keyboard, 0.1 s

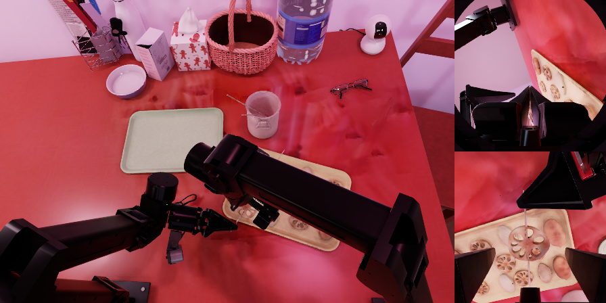R -20 650 229, 8 99 11, -78 0 63, 85. L -49 681 186, 94 31 -12, -25 91 33, 1. Camera 778, -8 87 49, 100 9 0

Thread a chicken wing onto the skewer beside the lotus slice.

R> d16 r2 s2 k1 e6 j1 L> x1
